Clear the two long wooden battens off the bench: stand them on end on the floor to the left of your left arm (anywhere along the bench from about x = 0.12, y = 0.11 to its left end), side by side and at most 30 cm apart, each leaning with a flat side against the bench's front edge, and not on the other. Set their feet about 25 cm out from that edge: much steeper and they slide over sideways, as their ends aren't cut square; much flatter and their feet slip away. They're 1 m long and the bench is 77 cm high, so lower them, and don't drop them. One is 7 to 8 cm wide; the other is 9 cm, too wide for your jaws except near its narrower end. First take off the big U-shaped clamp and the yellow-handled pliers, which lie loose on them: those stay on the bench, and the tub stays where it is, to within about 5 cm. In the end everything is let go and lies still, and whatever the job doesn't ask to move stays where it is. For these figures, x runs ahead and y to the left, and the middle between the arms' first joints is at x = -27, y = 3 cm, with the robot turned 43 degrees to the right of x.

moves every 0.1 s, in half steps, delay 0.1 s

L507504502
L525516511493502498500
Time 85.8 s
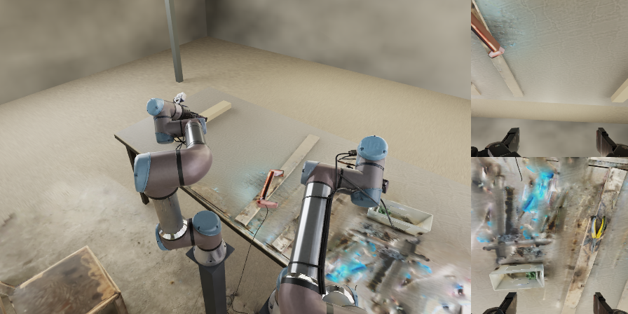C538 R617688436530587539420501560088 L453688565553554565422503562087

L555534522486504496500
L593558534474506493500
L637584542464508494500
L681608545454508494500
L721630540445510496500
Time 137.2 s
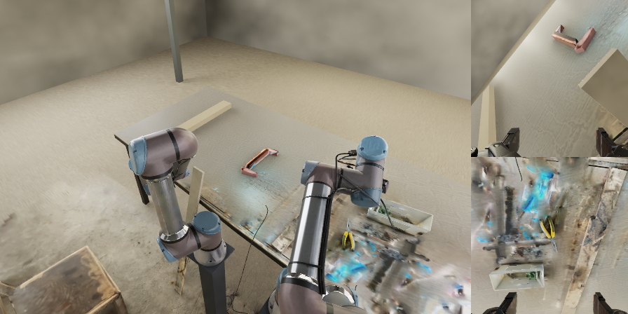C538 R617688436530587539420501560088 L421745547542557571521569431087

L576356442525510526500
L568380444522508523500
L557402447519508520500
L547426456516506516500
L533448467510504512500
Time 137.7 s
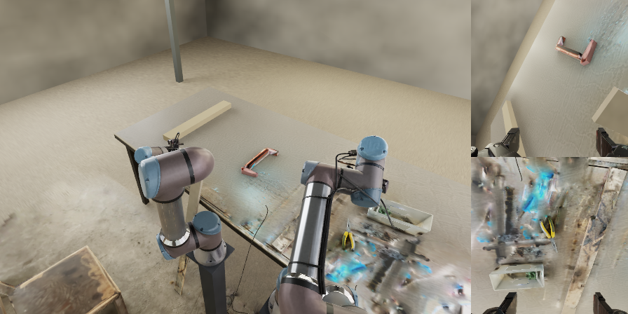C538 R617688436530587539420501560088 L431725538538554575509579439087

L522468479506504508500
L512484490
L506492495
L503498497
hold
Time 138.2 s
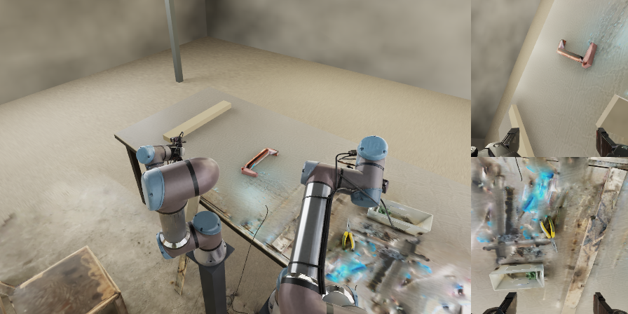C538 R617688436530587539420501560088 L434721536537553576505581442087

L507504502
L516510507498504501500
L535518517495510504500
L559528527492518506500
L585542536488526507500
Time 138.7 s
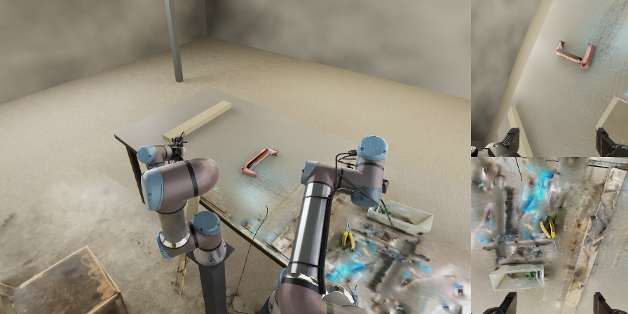C538 R617688436530587539420501560088 L436722536539553575503581441087

L613556542486534512500
L639566545483542514500
L666578544481550518500
L693588537481556521500
L714596525481564527500
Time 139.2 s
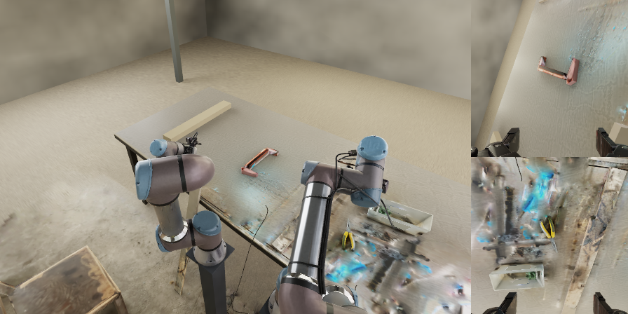C538 R617688436530587539420501560088 L456732543549562561485575436087

L735604510480570529500
L685582500486556524500
L695586484486560527500
L706592466487566531500
L729602444488576536500
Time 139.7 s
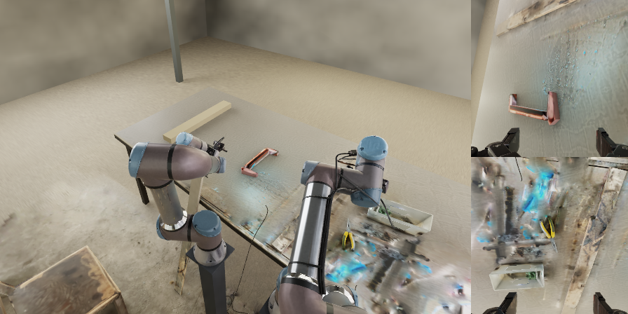C538 R617688436530587539420501560088 L484744544555573540457566439087

L684582449490562529500
L693588428493568532500
L696592407494572536500
L710600380498582541500
L665580399498566533500
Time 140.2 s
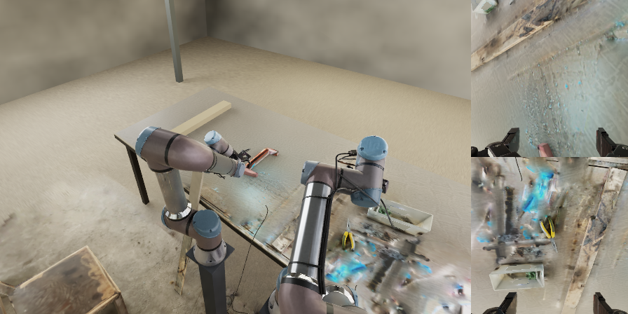C538 R617688436530587539420501560088 L514758535552584516427553457087

L664582381501572536500
L657584364504576536500
L661590340506584539500
L658592321509592542500
L644590310512594542500
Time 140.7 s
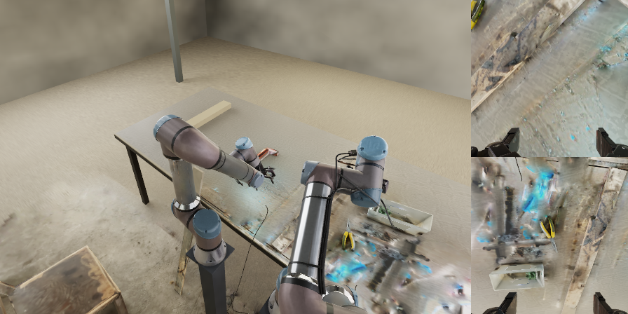C538 R617688436530587539420501560088 L543772513535594497406535495087

L627584308515594540500
L605578311518590537500
L589570319518586534500
L571562332520578530500
L555554347517572527500
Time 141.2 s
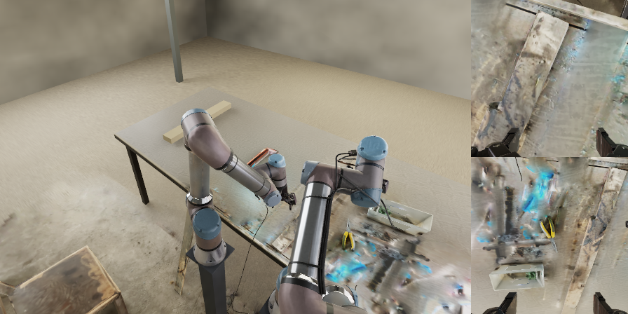C538 R617688436530587539420501560088 L559783487515599493409517538087

L542546366516562523500
L532538388515554518500
L524530410512542514500
L517520436508530509500
L511514460505520506500
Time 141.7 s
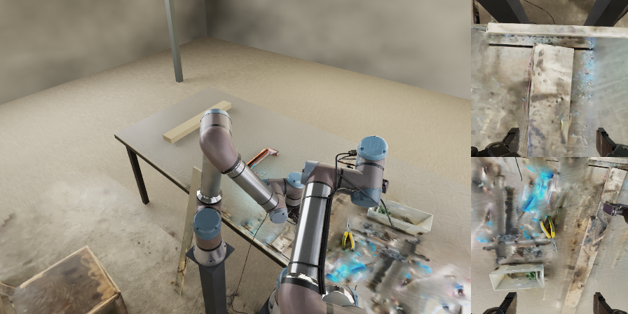C538 R617688436530587539420501560088 L565790468502600498424503565087

L508508478503510503500
L504504489501506502500
L503502495
hold
hold
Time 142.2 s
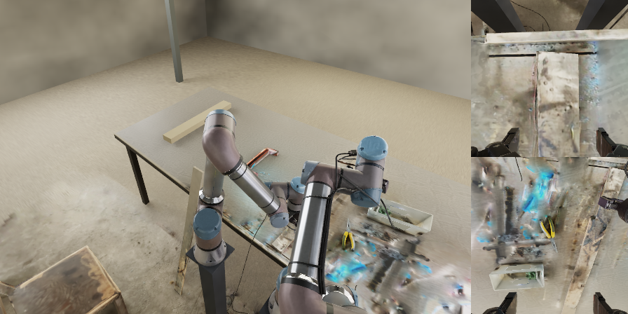C538 R617688436530587539420501560088 L566791464500600500429500570087

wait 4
L500512503497498503500
L501524502495498504500
L501536502494498508500
L501542502492500509500
L500546500491500510500
L500540500489500509500
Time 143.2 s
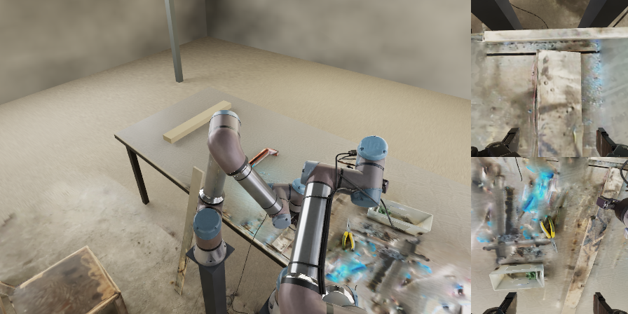C538 R617688436530587539420501560088 L566795464497600498428500570087

L500540500492500506500
L500540500495500504500
L500540500
L500540500
L500538500
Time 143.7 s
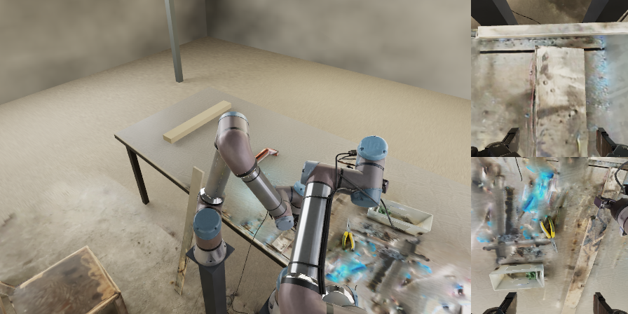C538 R617688436530587539420501560088 L567801464494600494429500570087

L497536500
L497526500
L497518500
L497510500
L497506500500500500460
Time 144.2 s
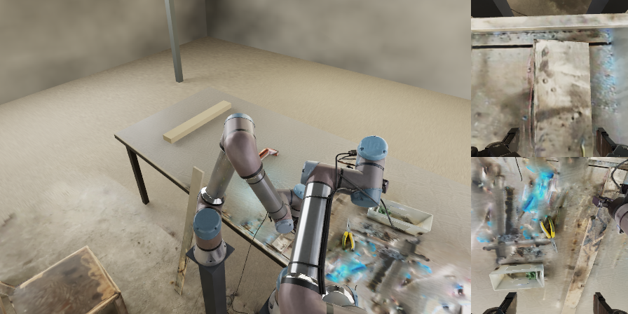C538 R617688436530587539420501560088 L567805464494600494429500570087

L497502500500500500460
L497500500500500500460
hold
L500498500500500500460
L500498500500500500460
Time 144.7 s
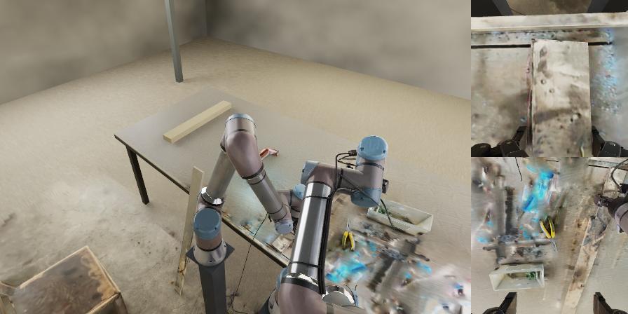C538 R617688436530587539420501560088 L566806464494600494429500570072

L500498500500500500460
L500498500500500500460
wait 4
L500486500
L500474500
L500462500
L503454500
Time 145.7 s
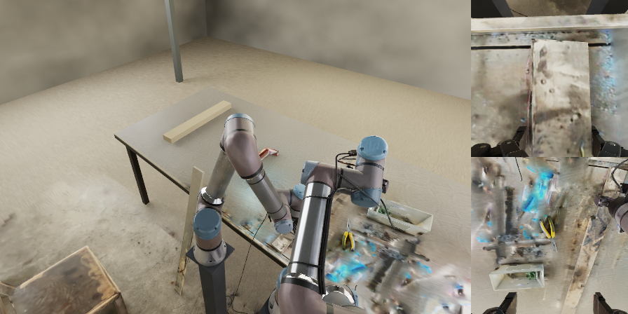C538 R617688436530587539420501560088 L566805464494600494429499570072

L503448500
L503458500
L503470500
L503480500
L503488500
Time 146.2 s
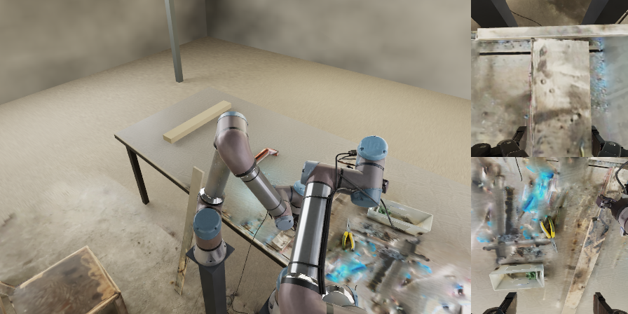C538 R617688436530587539420501560088 L566799464494600494429499570072

L503492500
L504494499
L504496499
L503496500
L503498500
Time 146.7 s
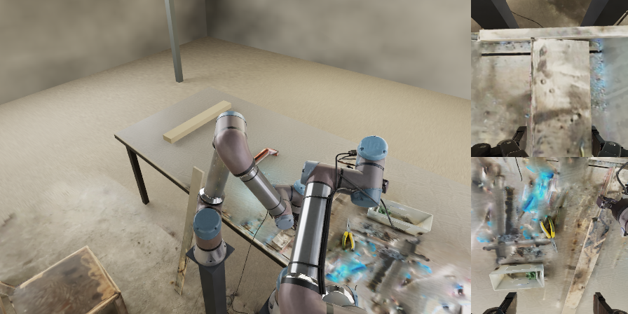C538 R617688436530587539420501560088 L566798464494600494429500570072

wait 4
L492494506498500501490
L485486513497502503490
L480480519
L475474523495504504490
L471472524495504504490
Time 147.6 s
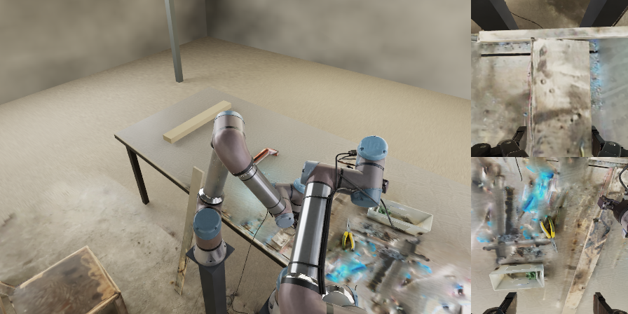C538 R617688436530587539420501560088 L565797465493600494429500570072

L469470526495504504490
L469470526495504504490
L469470526495504504490
L471470524495504504490
L470468523495506504490
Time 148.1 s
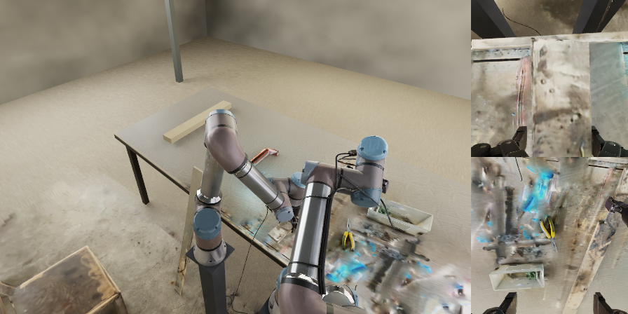C538 R617688436530587539420501560088 L561792469491599491431500572072

L470468523497506505490
L468466521497506505490
L468466521497506505490
L468466521495504504490
L468466521495504504490
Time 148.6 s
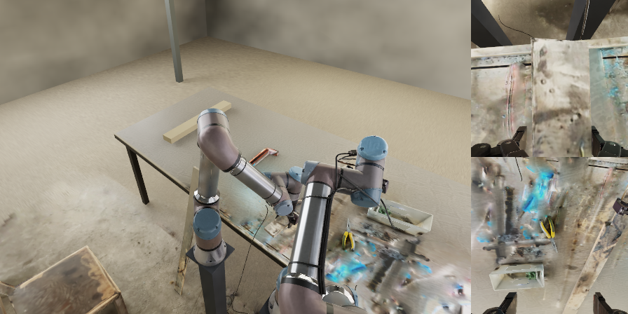C538 R617688436530587539420501560088 L557788472489599490433500574072

L470468520497504503490
L470468520497504503490
L468468518497504503490
L468466518495504504490
L468466518497506505490
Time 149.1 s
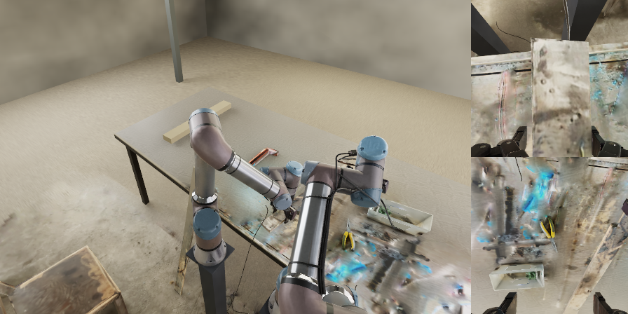C538 R617688436530587539420501560088 L552782475487599489434500575072

L467464517497506505490
L467464517497506505490
L467464517495506504490
L470468517497504503490
L470468514497504503490
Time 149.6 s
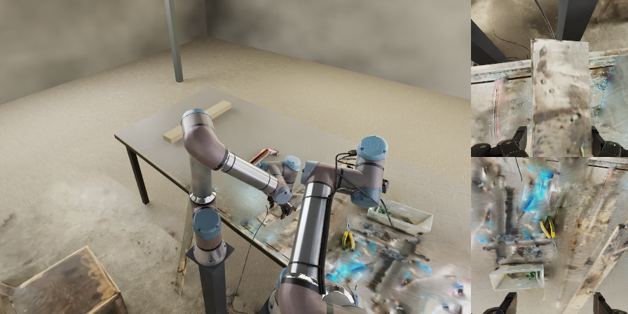C538 R617688436530587539420501560088 L547777478484598487436500577072

L470466514497504503490
L469466513498504504490
L467464514497504505490
L467464514497504505490
L467464514497504505490
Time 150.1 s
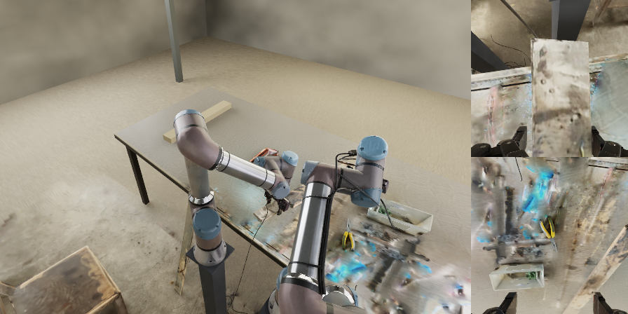C538 R617688436530587539420501560088 L544772480483598487438500578072

L467464514495504504490
L469466513497504503490
L469466513497504503490
L469464513497504503490
L468464511498504504490
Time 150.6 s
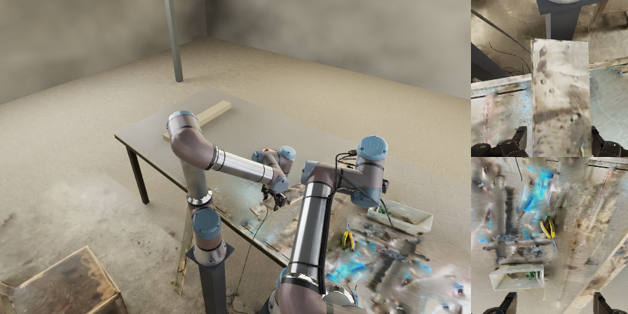C538 R617688436530587539420501560088 L539767482481597485439500579072

L468462511497506505490
L466462513497506505490
L466462513497506505490
L466462513498504504490
L469464510497504503490
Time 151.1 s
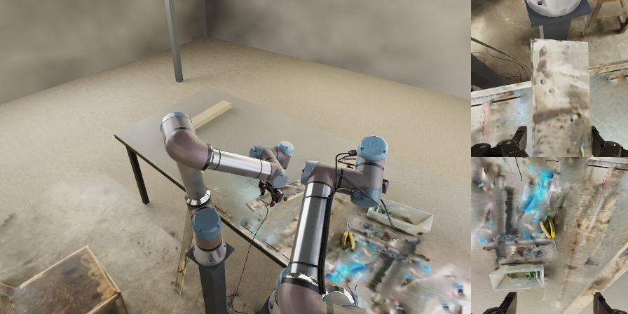C538 R617688436530587539420501560088 L534761484478596484442500581072

L469464510497504503490
L468464508497504503490
L468464508498504504490
L466464510498504504490
L466462510498504504490
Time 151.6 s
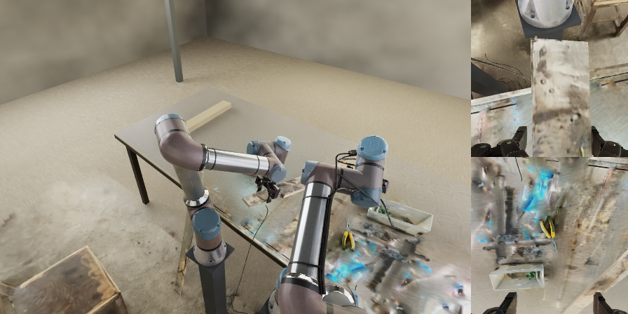C538 R617688436530587539420501560088 L530756485476596484443500582072

L466462510497504505490
L466462510497504505490
L468464508497504505490
L468464508497504503490
L467464507497504503490
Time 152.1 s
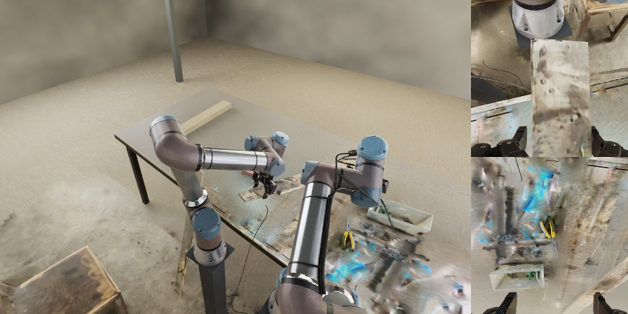C538 R617688436530587539420501560088 L525751487474595483445500583072

L465464508497504503490
L465462508498506504490
L465462508498506504490
L465462508498506504490
L467462507498504504490
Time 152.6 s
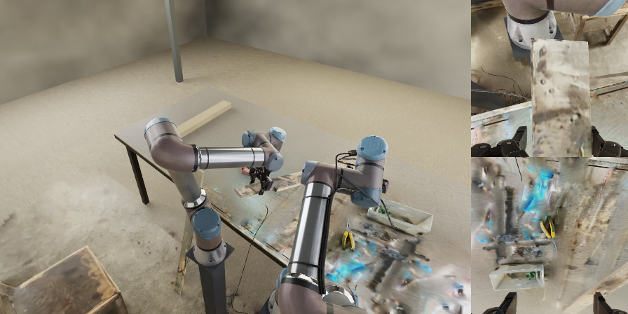C538 R617688436530587539420501560088 L521745488472594483447500585072

L467464507498504504490
L467464507498504504490
L467464507497504503490
L467464507497504503490
L467462507495504504490
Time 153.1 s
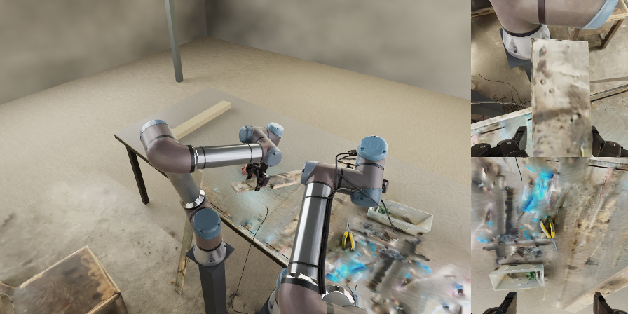C538 R617688436530587539420501560088 L516740489470594482448500586072

L465462505497504505490
L464462507497504505490
L464462507498504504490
L465464505498504504490
L473472505
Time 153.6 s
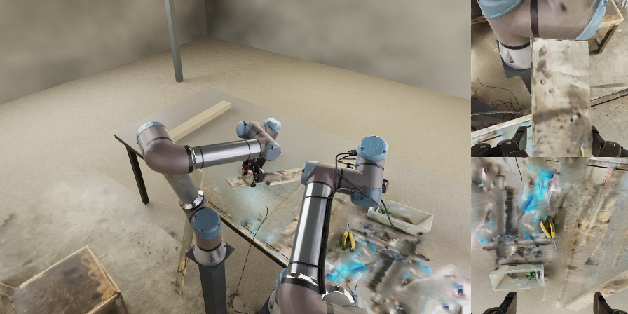C538 R617688436530587539420501560088 L511734490468593482450500587072

L481482503
L488490502
L493496501
L496498501
hold
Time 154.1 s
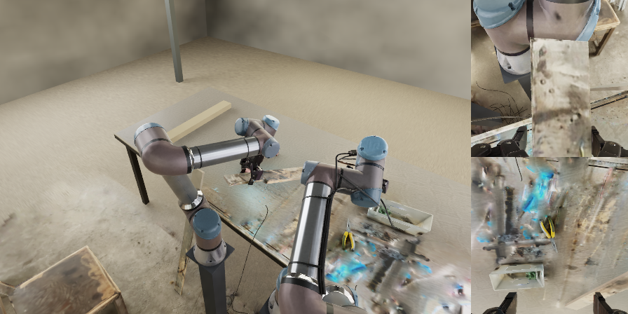C538 R617688436530587539420501560088 L508731490467592482451500587072

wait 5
L495492507
L476468528500504500490
L442434556498508501490
L401394585497512503490
L353354604495516504490
L307320609494518505490
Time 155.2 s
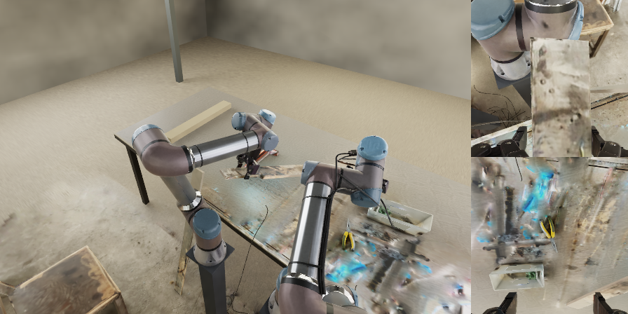C538 R617688436530587539420501560088 L502724496466592482454500589072

L336352582494514505490
L308338566492516506490
L287330544488516507490
L327366530489512506490
L312358511488514507490
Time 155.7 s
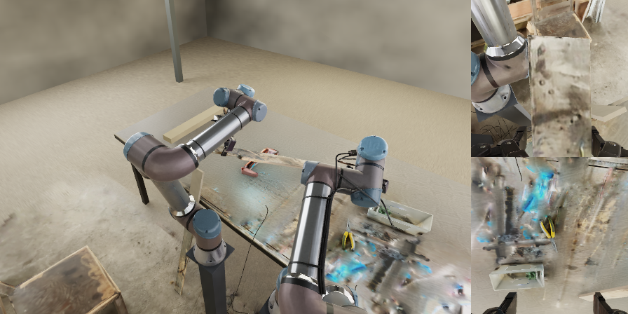C538 R617688436530587539420501560088 L472698510461590481462503592072

L313362494485512507490
L322368479485512507490
L353392477487510506490
L400426479491506505490
L439456486494504502490
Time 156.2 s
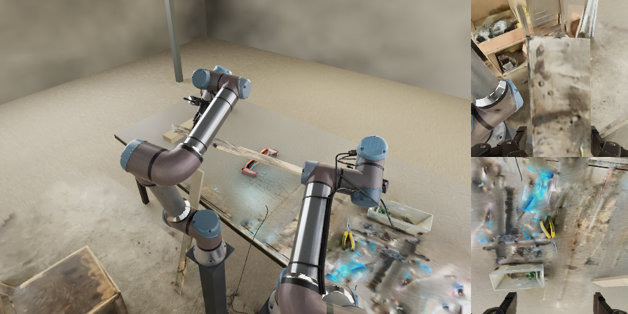C538 R617688436530587539420501560088 L449680509457588478467507594072

L468478493
L485490497
L493496498
hold
hold
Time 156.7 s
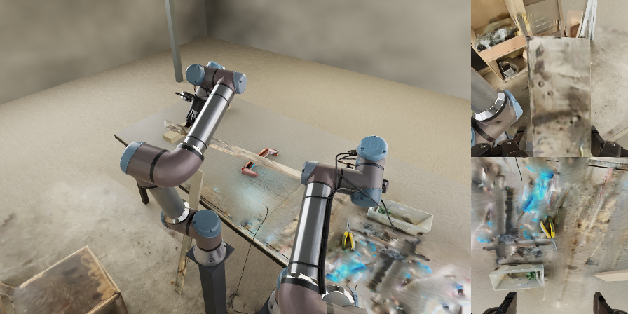C538 R617688436530587539420501560088 L443676507456587477468509594072

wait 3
L499496508503502500490
L489486530504508502490
L472468563508518504490
L451448603512528508490
L425422641516538513490
L398396671517546520490
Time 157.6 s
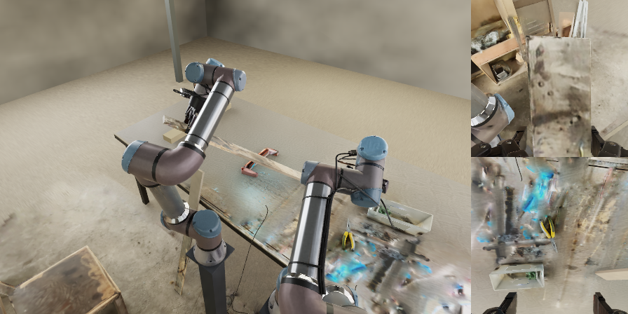C538 R617688436530587539420501560088 L440673513454587482474506596072

L373372692517550530490
L394394651513540525490
L377376655511540532490
L360360651509538539490
L337336654507538549490
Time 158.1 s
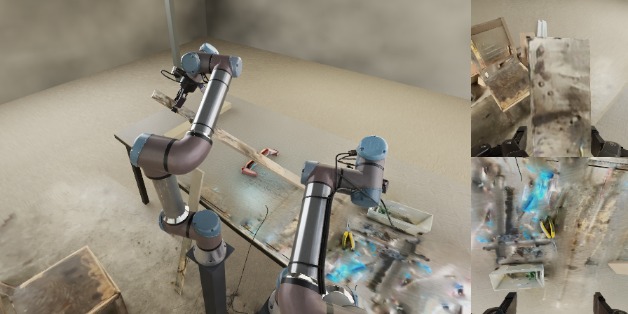C538 R617688436530587539420501560088 L422655540440580502499496600072

L366366620503528541490
L355354608502524546490
L352352592497520547490
L346346581494516549490
L352350566493512550490
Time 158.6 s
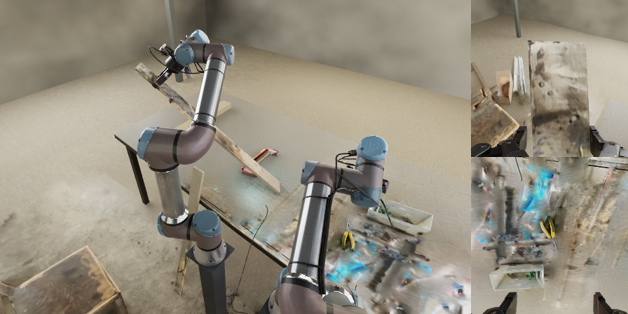C538 R617688436530587539420501560088 L400633558424564513515497599072

L371368548492508543490
L401398531493504535490
L436432517495502522490
L461460509497500513490
L481478505498500507490
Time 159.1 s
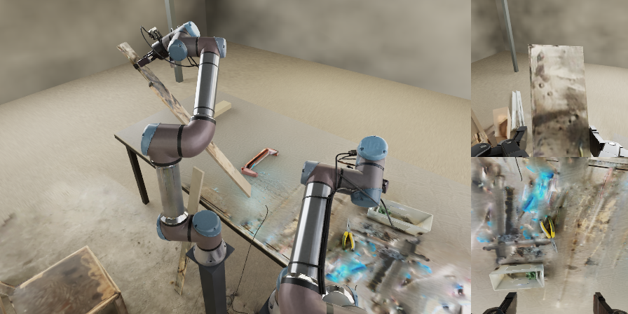C538 R617688436530587539420501560088 L385618564414550514518504598072

L490490503
L496494501
L497496500
hold
hold
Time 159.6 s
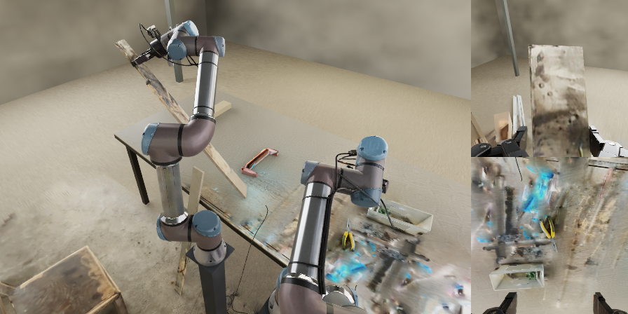C538 R617688436530587539420501560088 L383616564413548514518505598072

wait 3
L504500505
L511498517503506497490
L527492535505512496490
L543484558506522492490
L563476582508532491490
L583466603509542490490
L601452621511552491490
L620436634513560494490
